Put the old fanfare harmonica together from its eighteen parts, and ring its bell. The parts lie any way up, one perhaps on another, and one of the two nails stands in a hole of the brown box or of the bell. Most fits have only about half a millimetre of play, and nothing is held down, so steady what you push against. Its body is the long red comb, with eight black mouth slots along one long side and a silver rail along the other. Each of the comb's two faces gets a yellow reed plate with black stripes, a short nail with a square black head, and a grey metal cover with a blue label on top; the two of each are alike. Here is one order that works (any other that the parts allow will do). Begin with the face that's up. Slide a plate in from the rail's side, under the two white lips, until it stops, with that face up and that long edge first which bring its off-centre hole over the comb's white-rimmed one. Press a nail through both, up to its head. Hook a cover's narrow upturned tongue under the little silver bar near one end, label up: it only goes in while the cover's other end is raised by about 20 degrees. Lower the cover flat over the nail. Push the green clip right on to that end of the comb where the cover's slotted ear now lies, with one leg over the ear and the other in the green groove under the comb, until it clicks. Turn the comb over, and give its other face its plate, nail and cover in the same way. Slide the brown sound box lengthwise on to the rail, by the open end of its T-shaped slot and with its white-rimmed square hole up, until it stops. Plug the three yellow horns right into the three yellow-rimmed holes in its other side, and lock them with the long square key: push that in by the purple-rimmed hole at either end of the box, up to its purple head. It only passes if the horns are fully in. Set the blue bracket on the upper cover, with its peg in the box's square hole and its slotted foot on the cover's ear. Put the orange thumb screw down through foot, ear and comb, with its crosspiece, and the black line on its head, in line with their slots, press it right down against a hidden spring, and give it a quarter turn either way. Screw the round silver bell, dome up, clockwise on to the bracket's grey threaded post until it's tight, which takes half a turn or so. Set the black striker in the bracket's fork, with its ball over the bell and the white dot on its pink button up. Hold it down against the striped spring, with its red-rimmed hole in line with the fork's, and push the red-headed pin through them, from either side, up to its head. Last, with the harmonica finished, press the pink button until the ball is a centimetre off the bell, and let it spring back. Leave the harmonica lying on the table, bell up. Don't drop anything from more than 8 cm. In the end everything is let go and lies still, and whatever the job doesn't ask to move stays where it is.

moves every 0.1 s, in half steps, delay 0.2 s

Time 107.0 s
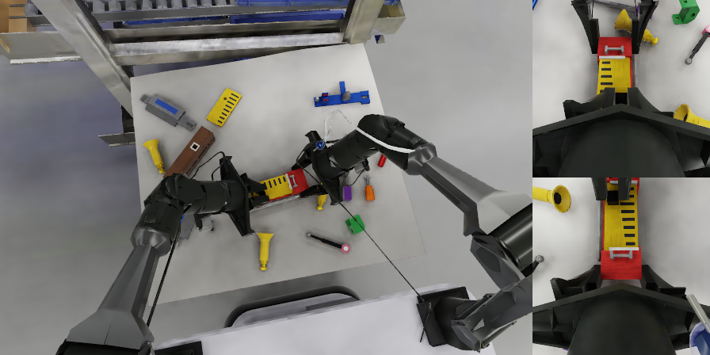C574 R521686299448584483470501595050 L501678290564574521531499405014

L498506500
L498506500
L498506500
L498506500
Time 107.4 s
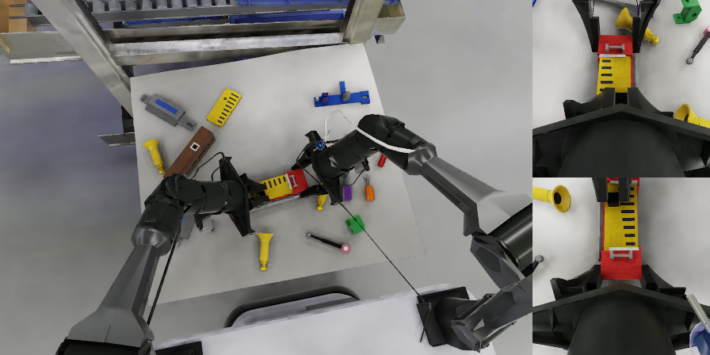C574 R521686299448584483470501595050 L501678290564574521532499405014

L498506500
L498504500
L498504498
L498506500
L498504500
L498504498
L498502498500500500514
L500498498500500500509
L500498498500502500506
L500496498
L500494498
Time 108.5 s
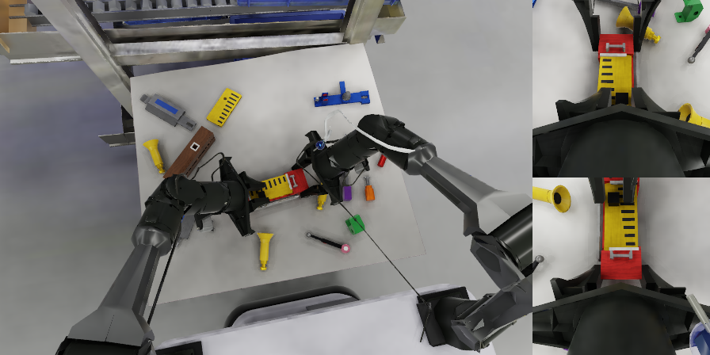C574 R521686299448584483470501595050 L501679291564574522532500405022

L498496498
L500496498
L500496498
L500496498
L500496498
L500496498
L500496498
L500496498
L500496498
L502496498
L498488498500500500537
L495480497500500500537
L486464497502498500523
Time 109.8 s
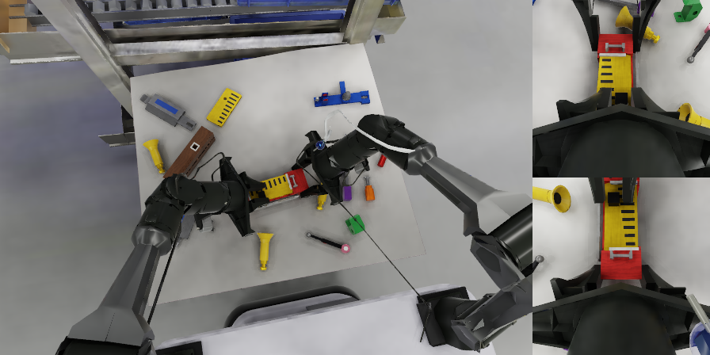C574 R521686299448584483470501595050 L501679290565574520531499405035

L480448500504498501505
L469426510513502507500
L464412517522506513500
L458426526526510524500
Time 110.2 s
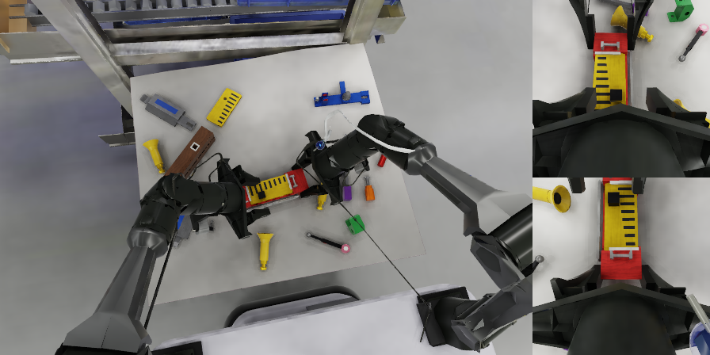C574 R521686299448584483470501595050 L499674289564575518530498405058

L454446531526514532500
L448468540525514538500
L446480544524514540500
L444490549522514541500
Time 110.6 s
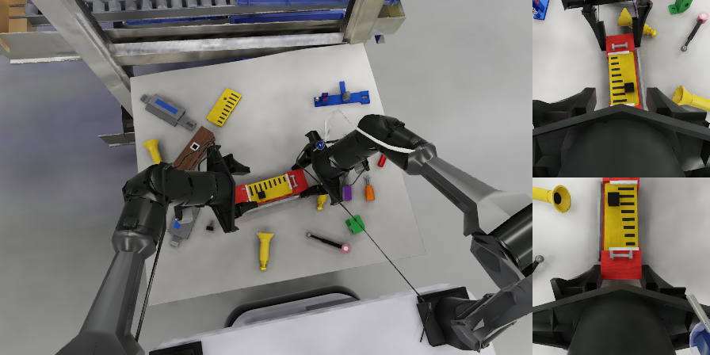C574 R521686299448584483470501595050 L492666292553582521521512403058

L441496555521514543500
L440498559521514545500
L440496563521514545500
L439494565521514547500
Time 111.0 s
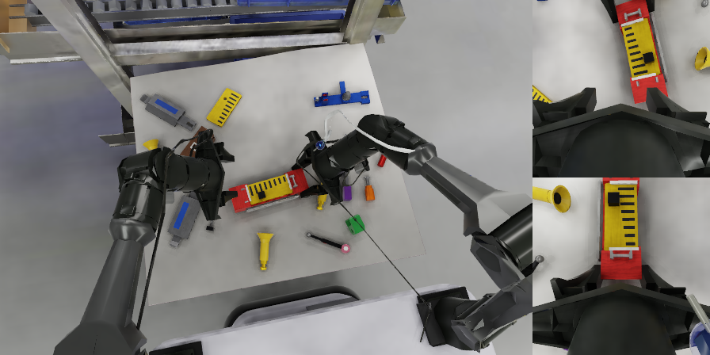C574 R521686299448584483470501595050 L483667298535591522508521402058

L436492568523514548500
L434490572522514550500
L431486573522514550500
L431482575522512552500
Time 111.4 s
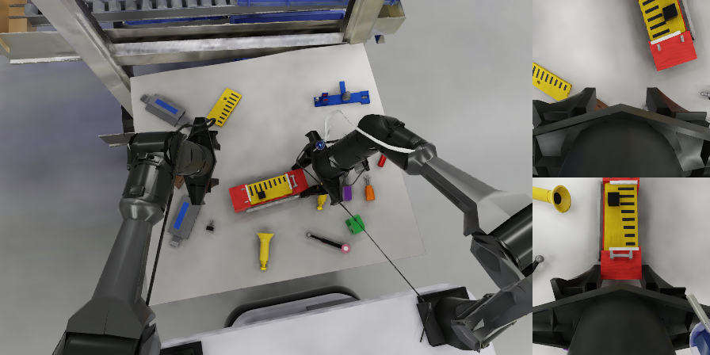C574 R521686299448584483470501595050 L474670306515596523494525403058

L430476577524512552500
L430472577523514554500
L430468579523514554500
L430462579523516554500
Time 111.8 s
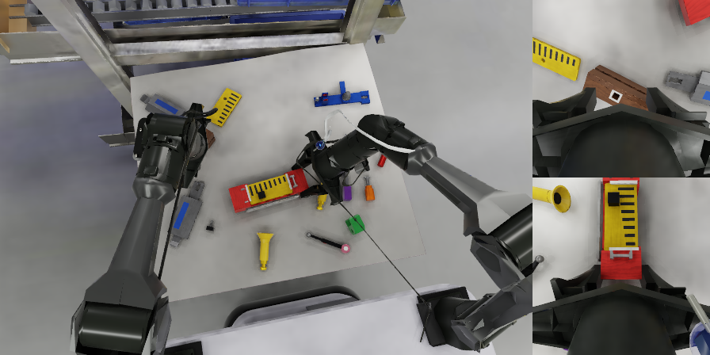C574 R521686299448584483470501595050 L464673315493596526482525405058

L432458580523516556500
L434454580523516556500
L436450580522516558500
L440446579522516558500
